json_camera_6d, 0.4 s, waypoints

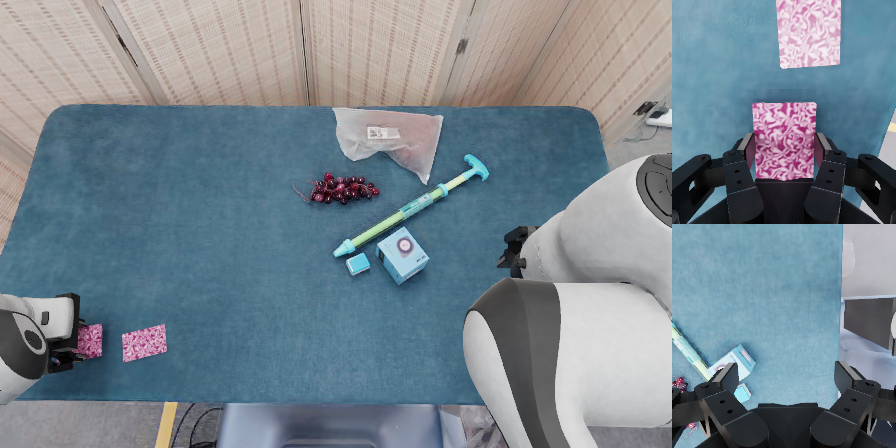R 236 100 557, 4 36 93, -3 93 -36, 85. L -508 229 805, 1 39 92, 19 90 -38, 52. Camera 864, -1 -39 -92
{"right": {"position": [0.236, 0.100, 0.557], "rotation": [0.999, 0.015, -0.049, -0.032, 0.932, -0.360], "gripper": 0.085}, "left": {"position": [-0.508, 0.229, 0.805], "rotation": [0.982, -0.179, 0.063, 0.189, 0.904, -0.384], "gripper": 0.052}}

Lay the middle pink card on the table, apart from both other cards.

{"right": {"position": [0.236, 0.100, 0.557], "rotation": [0.999, 0.015, -0.049, -0.032, 0.932, -0.360], "gripper": 0.085}, "left": {"position": [-0.435, 0.125, 0.838], "rotation": [0.981, -0.183, 0.070, 0.196, 0.903, -0.383], "gripper": 0.012}}
